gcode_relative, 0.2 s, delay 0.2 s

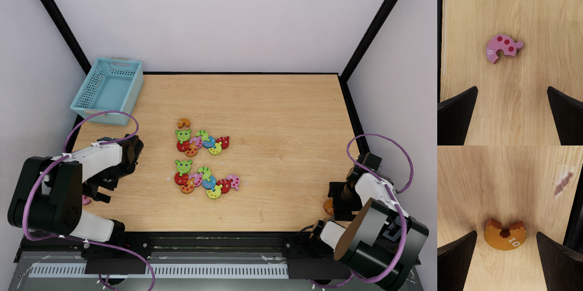R 126 -394 18, -3 -25 -97, -99 11 0, 75. L 182 390 64, -3 81 -58, 100 -1 -7, 88. Camera -119 -3 849, 50 0 -86, 0 -100 0

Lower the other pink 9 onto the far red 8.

T1 G91 G1 X0.0 Y0.0 Z0.0 A0.0 B0.0 C0.0 S74.9
T2 G91 G1 X-0.9 Y9.9 Z-0.9 A0.3 B-1.3 C3.0 S89.2
